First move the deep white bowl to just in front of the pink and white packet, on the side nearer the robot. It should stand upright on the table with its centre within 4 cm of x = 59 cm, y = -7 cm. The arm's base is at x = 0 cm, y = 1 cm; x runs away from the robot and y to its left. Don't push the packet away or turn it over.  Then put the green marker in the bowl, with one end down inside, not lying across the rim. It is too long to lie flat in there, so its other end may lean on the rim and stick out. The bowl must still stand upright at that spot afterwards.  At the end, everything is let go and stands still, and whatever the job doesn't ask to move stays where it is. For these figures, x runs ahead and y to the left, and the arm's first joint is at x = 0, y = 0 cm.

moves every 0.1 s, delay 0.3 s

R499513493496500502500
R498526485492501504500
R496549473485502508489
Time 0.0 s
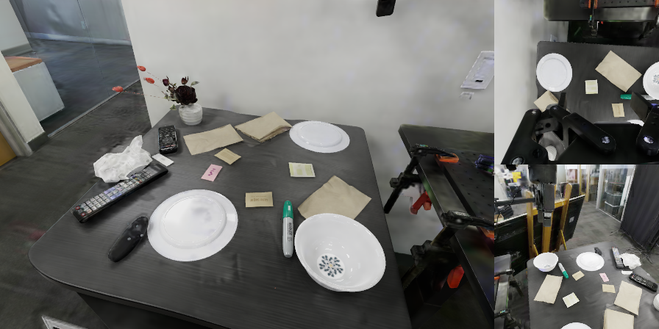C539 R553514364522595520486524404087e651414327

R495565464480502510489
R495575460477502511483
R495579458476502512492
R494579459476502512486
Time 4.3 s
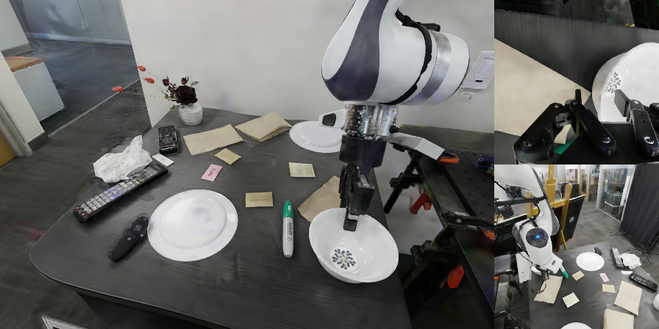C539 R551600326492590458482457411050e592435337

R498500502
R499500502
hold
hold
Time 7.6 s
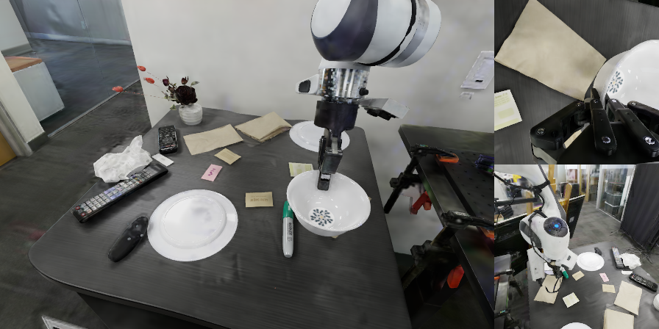C539 R540590344493592461482461410007e597432340

R445502568496499500494
R443504569497499500494
R448512561497499500494
R453518553497499500494
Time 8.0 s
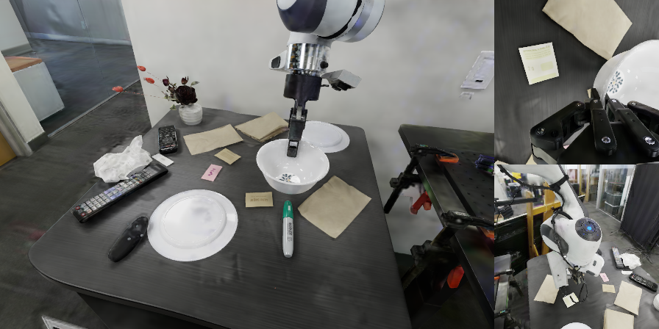C539 R527587366492592461481460410007e594437347

R466523533496499500494
R476524518496498500494
R484515506496498500494
R487504499496498501494
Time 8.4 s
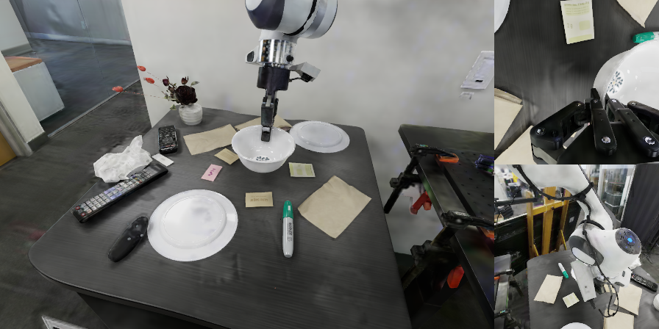C539 R514591385492592462481461410007e586448355

R488494496496498502494
R489488496496499502494
R490486495496499502494
R492486495496499502494
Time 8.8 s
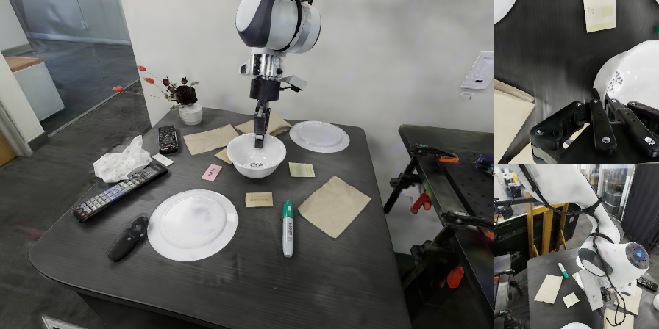C539 R511599389493592462480461410007e582456358

R494488496497499502494
R497491497
R499494498
R501496498
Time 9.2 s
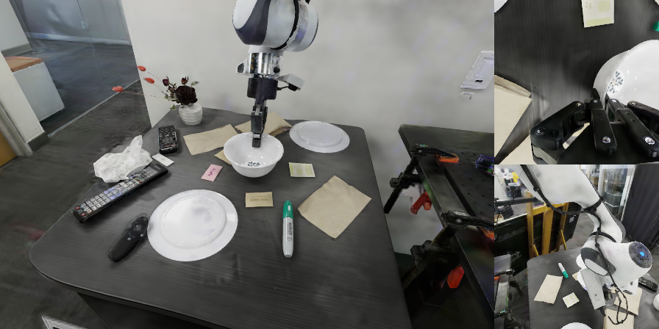C539 R509597389493591460482459410007e581457358

R501497498
R501498498
R502499498
R502500498
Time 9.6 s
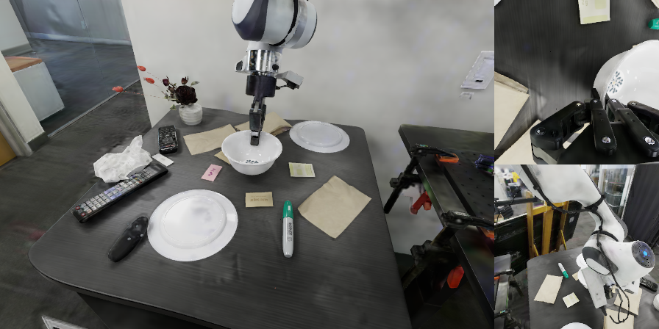C539 R508596388492591459482458411007e582456359

R503500499
R503500499
R502503499
R501506500
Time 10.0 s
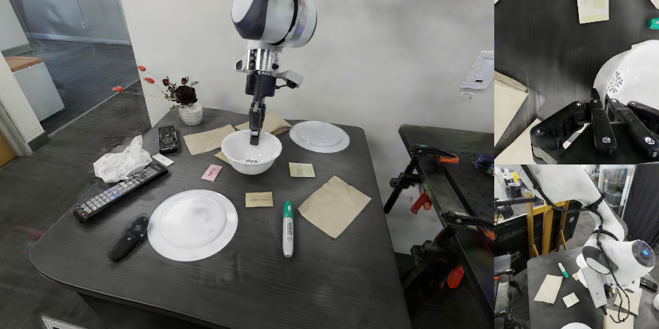C539 R508596388492591458482458411007e582456359

R499508501
R498511501
R497513502
R497516502
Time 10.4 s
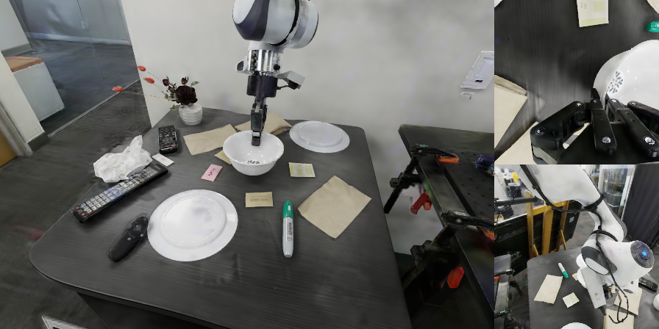C539 R510596387493590458483457411007e582456359

R496518503
R495520504
R494519505
R493516506
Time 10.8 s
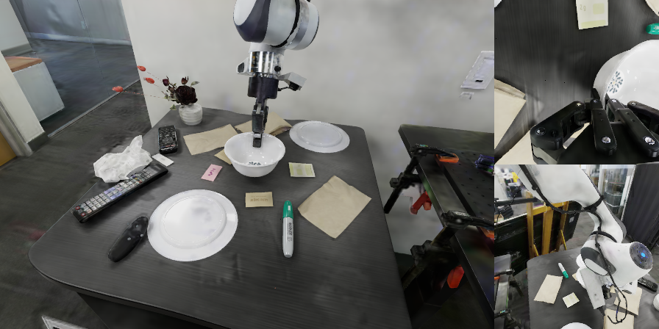C539 R510597387493590457483457411007e582456359

R492513506
R492511506
R491511506
R492510505
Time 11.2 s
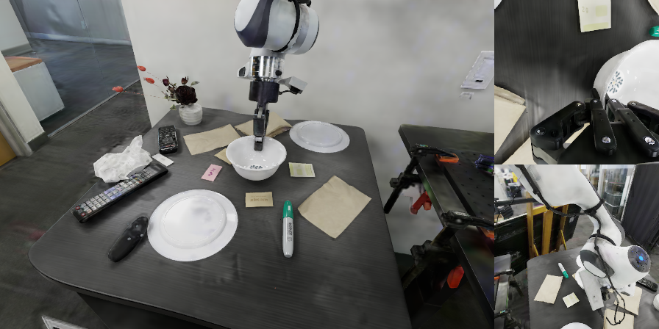C539 R511599386493590457483457412007e582457360

R494508504
R496505503
R498502502
hold
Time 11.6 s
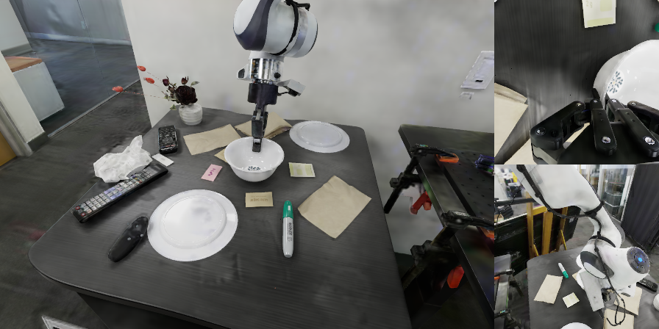C539 R510601387492591458482458411007e581459360

hold
R501501499500500499536
R501501499500500499536
R501501499500500499534
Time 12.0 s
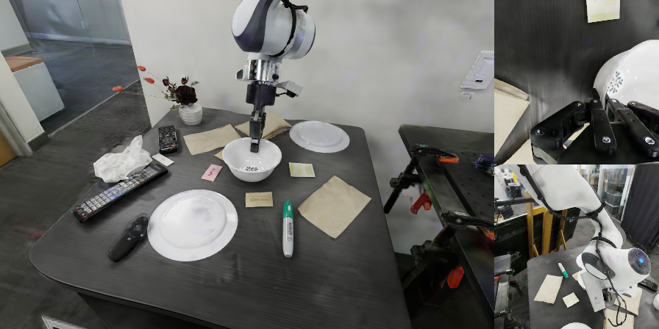C539 R509602388491591459483458411007e580460360

R502501499500500499524
R502501499500500499515
R502500499500500499505
hold
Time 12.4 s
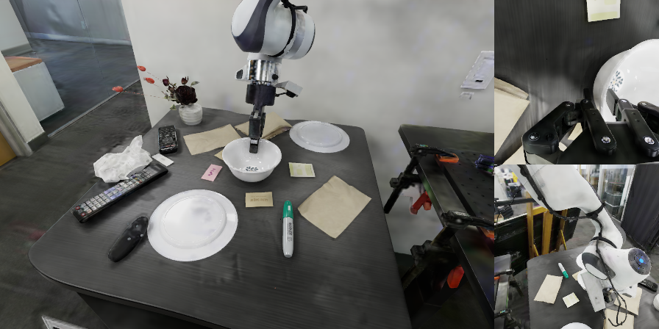C539 R508602388491591459483458411032e580460360

hold
hold
hold
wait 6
R502499501
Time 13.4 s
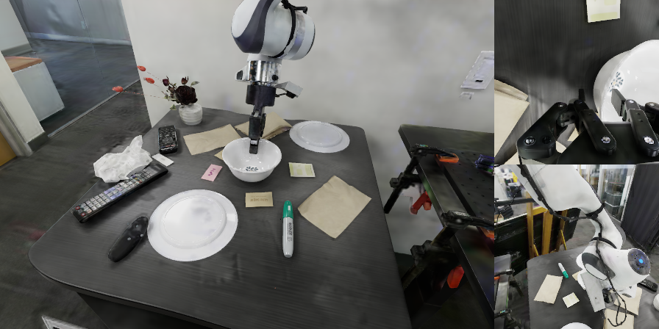C539 R508602388492591459482458411042e580460360

R502499501
R502499501
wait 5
R501486506
R502473512
R506451513501506499500
R508434512501511498500
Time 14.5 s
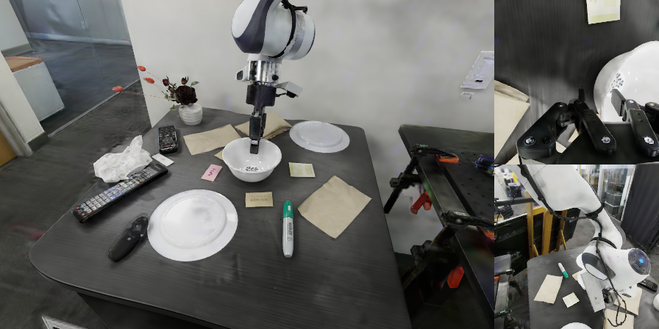C539 R509602388493591459482458411042e581459360

R512440492503520496500
R516454471504527494500
R519474452506531492506
R519490443507533492506
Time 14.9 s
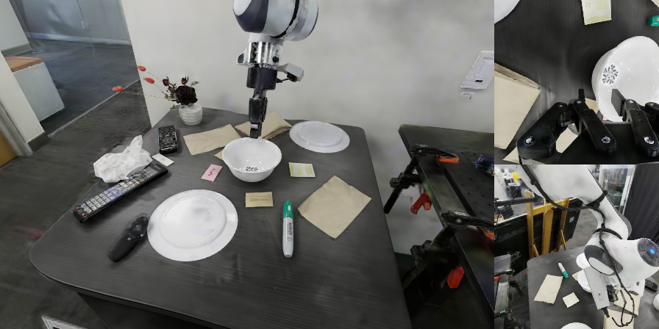C539 R509590393491591460475460412042e584454358

R519497441508535492507
R520498445508536493500
R520497449508536493500
R520495451507536493500
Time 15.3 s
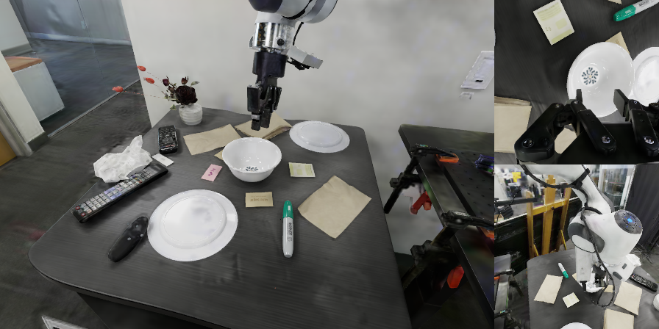C539 R512582382489594468447468421048e589442348

R519494452507537493500
R518494453507537493500
R518496453508536493506
R518498454508535493506
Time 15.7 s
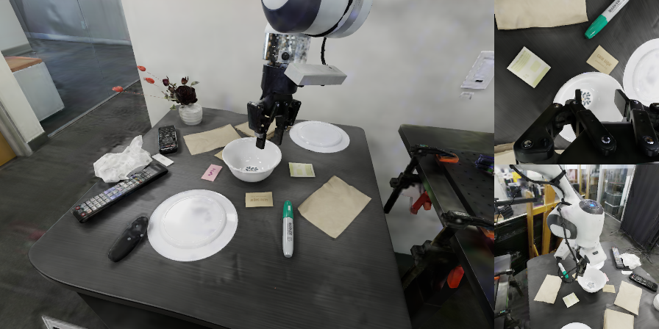C539 R516582363490598481417481447050e592435334

R517503455509535493507
R517507456509535493500
R514516462508531494500
R512526468507527495500
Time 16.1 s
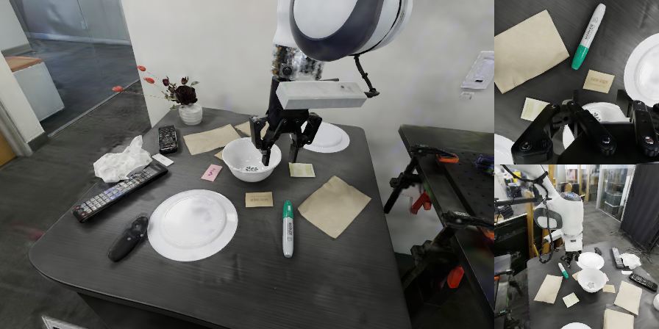C539 R520582349494599490404491475056e595433323

R507532485506518497500
R504535499505511498500
R499526507504506500500
R495517507502504501500
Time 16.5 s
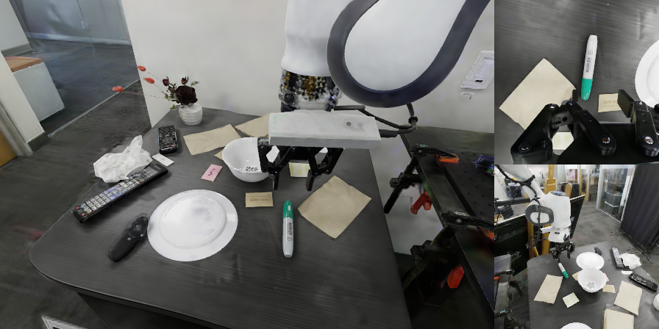C539 R525586332500600497400501507058e596434311

R492510504501503502500
R492506502500502503500
R492505501500502503500
R493505501500501503500
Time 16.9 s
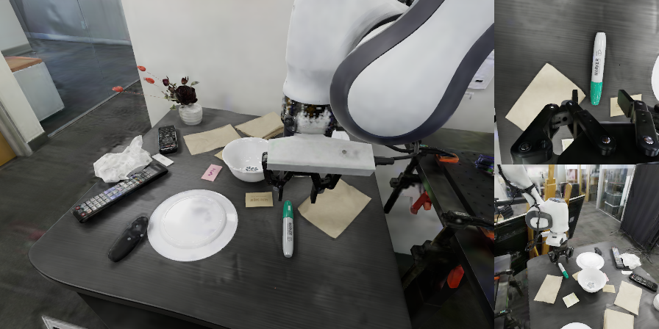C539 R527592334503600500401503511058e593438308

R495505501
R497505501
R498503502
hold
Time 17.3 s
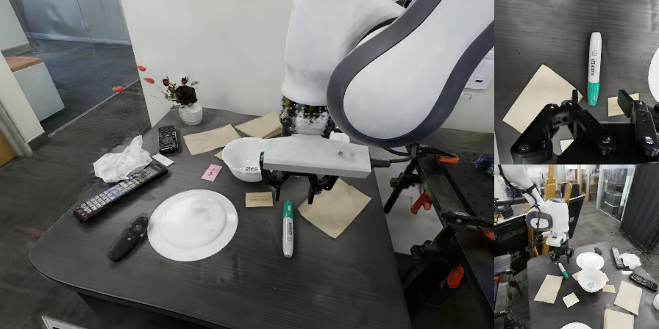C539 R525592334501600501401501513058e593438308

hold
hold
hold
R501499499
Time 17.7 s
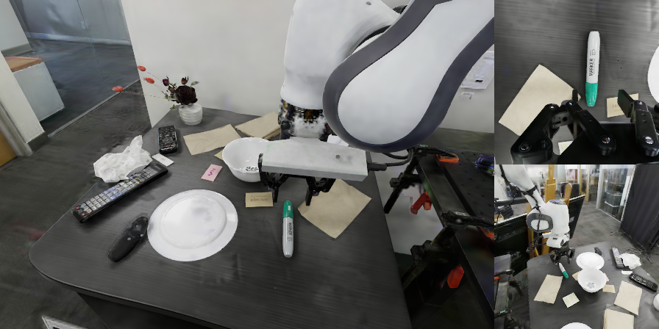C539 R525593335500600501401500513058e592439308

R501499499
R501499499
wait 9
R501512494
R500522490
R499529489
R498532493
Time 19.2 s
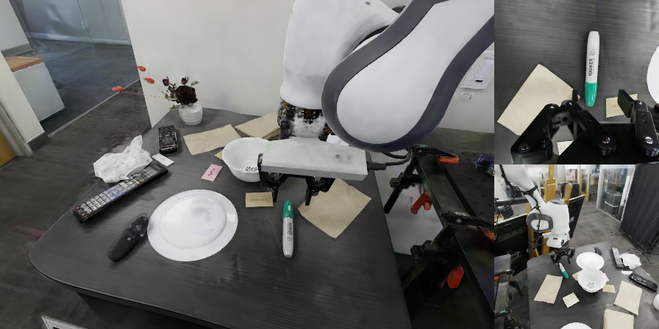C539 R524593334500600500401500512058e591439308

R496526498
R495524502
R494521504
R494520505
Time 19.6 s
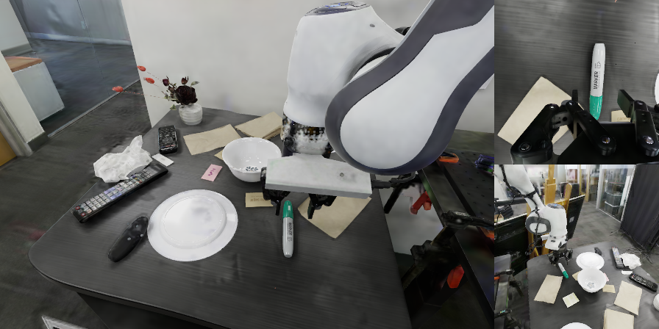C539 R526600329500600500401500513058e589442307

R494519505
R494518504
R495517503
R495517503
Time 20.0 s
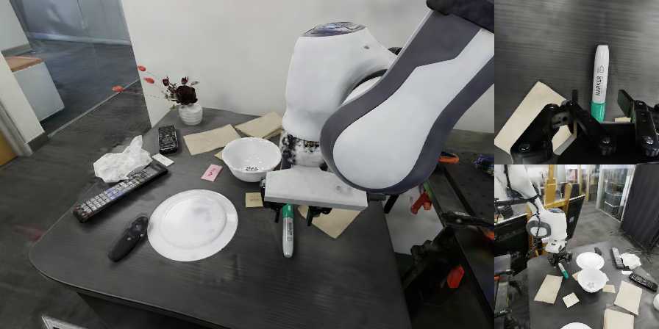C539 R526603330500600500401500513058e586445307

R495516503
R495513503
R495511503
R495508503
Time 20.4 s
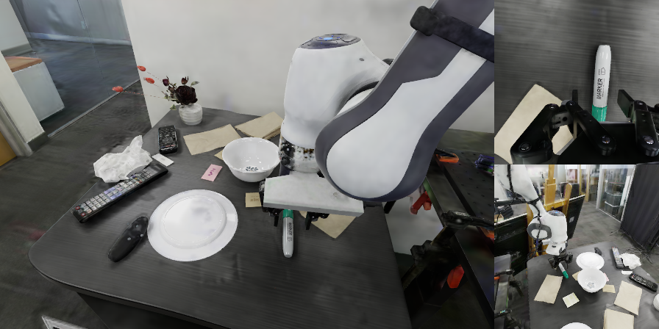C539 R526607330500600500401500513058e584448307

R496507503
R496507503
R496507503
R497506503
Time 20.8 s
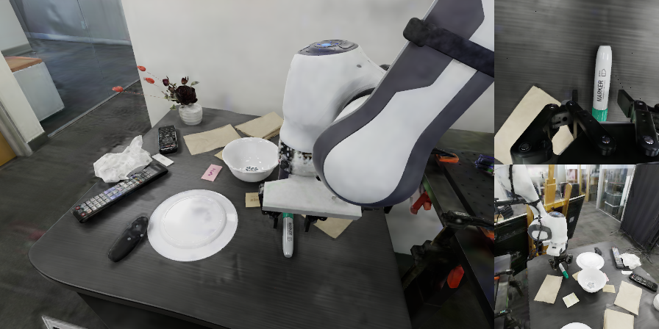C539 R525608330500600500401500513058e583449307

R498505503
R499503502
hold
hold
R500498499
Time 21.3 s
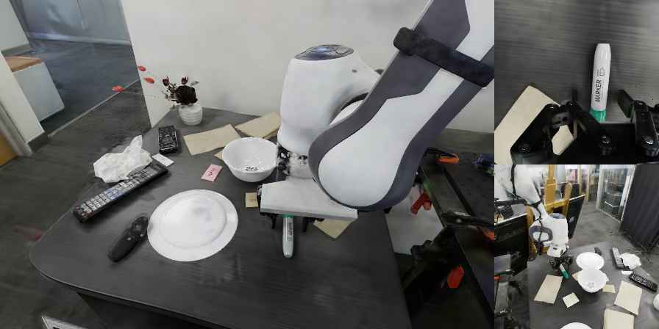C539 R525609330500600501401500512058e582450308

R500498499
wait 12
R501499499500500500460
R501499500500500500460
R502499500500500499460
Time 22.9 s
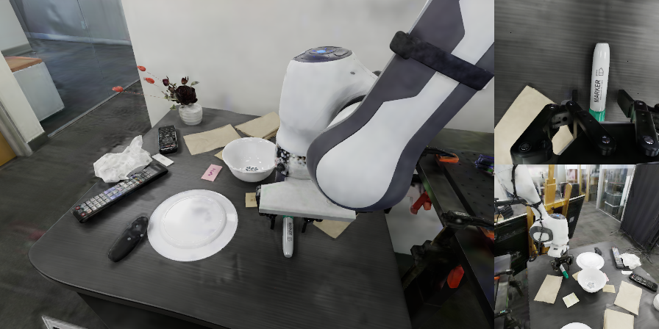C539 R524610330500600501401500512058e582451308

R502500500500500499460
R502500500500500499465
R503501500500500499475
R502501501500500499480
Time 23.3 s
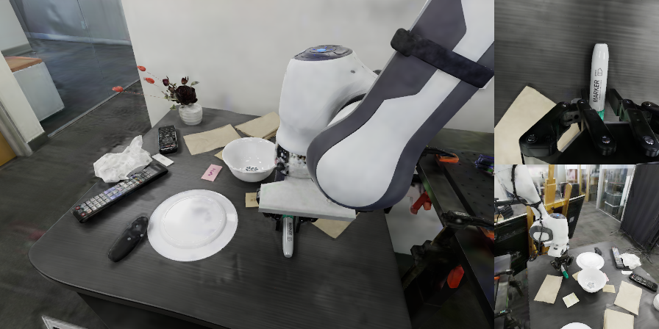C539 R524609330499600500401499512025e582450308

R502501501500500499480
R502501501500500499480
R502501501
R502501501
R502501501
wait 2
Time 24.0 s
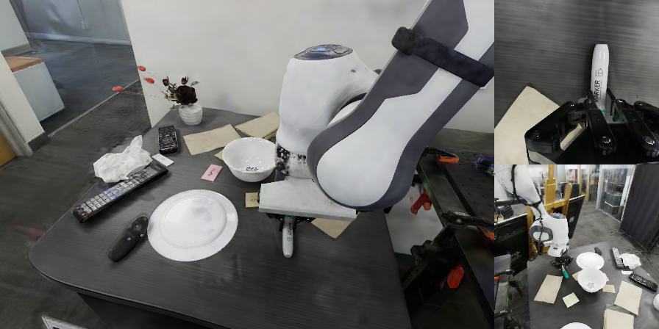C539 R524609330500600500401500512020e582450308

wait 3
R501487501
R501472501
R497447506502498501490
R492425509503496502490
R486418521508490504490
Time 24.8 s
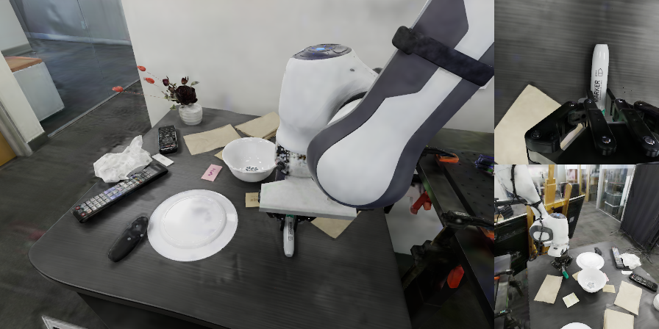C539 R525609331501600501401501512020e583449307

R483419532511485505490
R480437545515480506490
R477455553518477506490
R473472559521475506490
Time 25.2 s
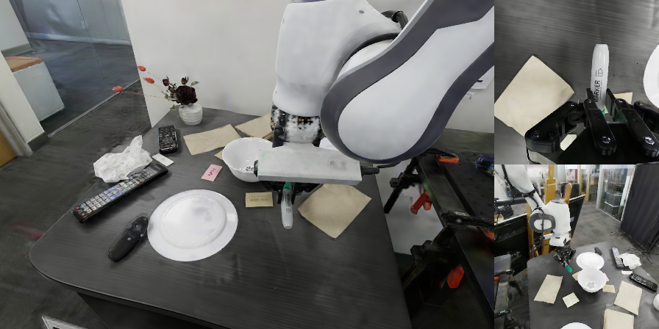C539 R521591338500600509400500504020e591441305

R468482562523473507490
R464489564524471508490
R461495566525470508490
R462504561524472507490
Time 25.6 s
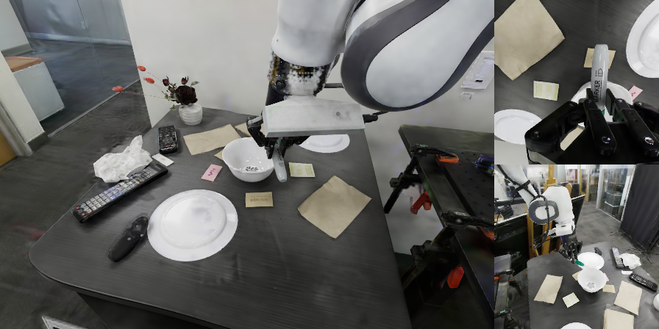C539 R516577354492597525402497482020e597436305

R464511556522475506490
R470517539516481504490
R473522524511487503490
R475517509506491503490
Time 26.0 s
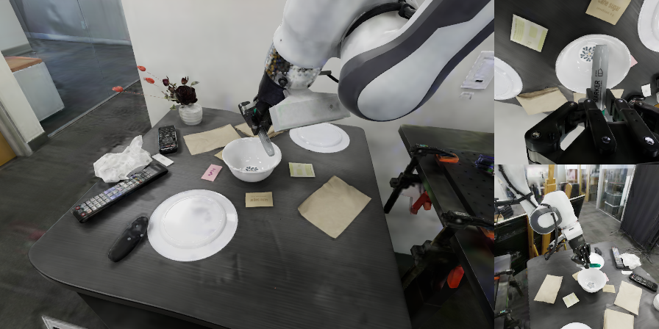C539 R509575375476587543411498454020e590442304

R476510501503493503490
R478503498502494503490
R479499498501495503490
R481498498501496504490
